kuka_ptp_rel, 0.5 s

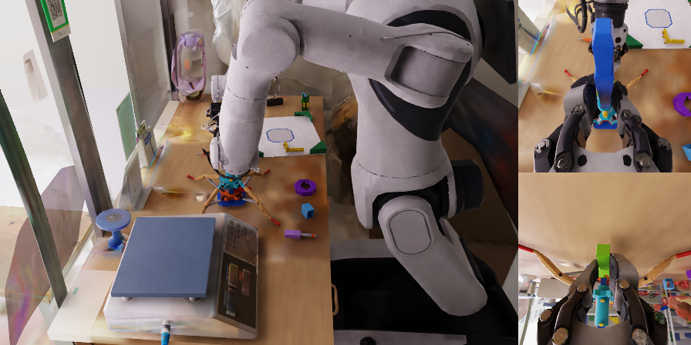R joints 3 -58 -39 -76 139 36 -7, 417 -122 33, -4 42 -91, -98 -18 -4, 14. L joints -25 -83 73 -96 -9 -7 43, 401 -18 169, 18 -85 -49, -98 -20 -1, 15. Camera 245 1013 825, 6 -81 -58, -100 -7 0

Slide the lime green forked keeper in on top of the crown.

R: PTP_REL {A1 -0.28, A2 -0.82, A3 0.38, A4 0.35, A5 0.68, A6 -0.17, A7 -0.73}
R: GRIP(0.0)
L: PTP_REL {A1 -0.03, A2 -0.02, A3 -0.04, A4 -0.06, A5 -0.04, A6 0.05, A7 -0.03}
L: GRIP(0.0)
